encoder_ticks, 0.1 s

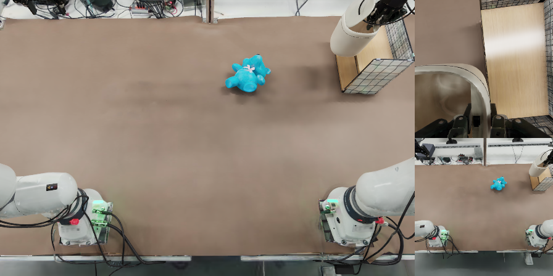R joints -5 15 -3 -94 -1 109 0, 633 -90 309, -1 -4 -100, -13 -99 4, 24. Camera -92 544 1048, 35 1 -94, -1 -100 -1
1992,2214,2010,976,2041,3290,2047,24

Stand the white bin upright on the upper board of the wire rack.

1916,2309,1996,1111,2079,3249,1890,0
